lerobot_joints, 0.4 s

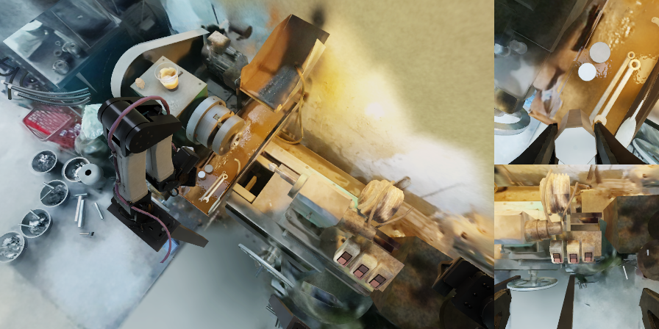R joints -14 75 92 -79 -6 -12, 276 -357 312, 47 0 -88, -1 -100 0, 90. L joints -5 116 5 39 -12 -33, 185 330 -94, 34 19 -92, 50 -87 1, 24. Camera 72 -23 819, 28 21 -94, 60 -80 0
{"right_j1.pos": -13.8, "right_j2.pos": 75.0, "right_j3.pos": 91.6, "right_j4.pos": -79.5, "right_j5.pos": -6.2, "right_j6.pos": -11.7, "right_grip.pos": 100, "left_j1.pos": -5.4, "left_j2.pos": 115.6, "left_j3.pos": 5.2, "left_j4.pos": 39.2, "left_j5.pos": -12.4, "left_j6.pos": -33.1, "left_grip.pos": 27}

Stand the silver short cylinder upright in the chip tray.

{"right_j1.pos": -13.8, "right_j2.pos": 75.0, "right_j3.pos": 91.6, "right_j4.pos": -79.5, "right_j5.pos": -6.2, "right_j6.pos": -11.7, "right_grip.pos": 100, "left_j1.pos": -7.6, "left_j2.pos": 159.8, "left_j3.pos": 16.5, "left_j4.pos": 75.3, "left_j5.pos": -14.1, "left_j6.pos": -34.7, "left_grip.pos": 0}
